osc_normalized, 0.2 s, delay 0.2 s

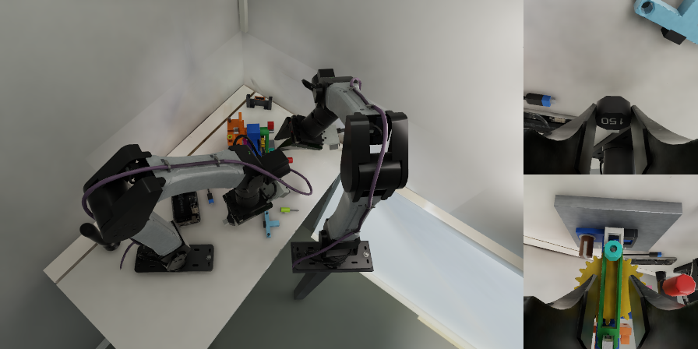R 294 -80 103, 1 45 -89, -100 -8 -5, 32. L 101 45 45, 0 1 -100, -89 -46 0, 34. Camera -192 -8 837, 47 -2 -88, -2 -100 1

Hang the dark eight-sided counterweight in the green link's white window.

[0.000, 0.000, 0.000, 0.000, 0.000, 0.000, 0.24, -0.003, 0.001, -0.001, 0.004, 0.002, 0.000, 0.53]
